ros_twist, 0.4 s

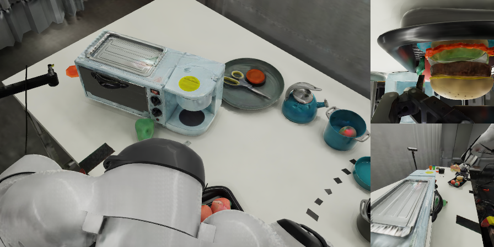R 375 -210 55, 24 85 -48, -96 27 0, 88. Camera 29 -393 982, 45 44 -78, 70 -72 0

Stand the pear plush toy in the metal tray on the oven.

twist: {linear: {x: -0.001, y: 0.018, z: 0.098}, angular: {x: -0.01, y: 0.05, z: -0.07}}
gripper: {position: 0.088}
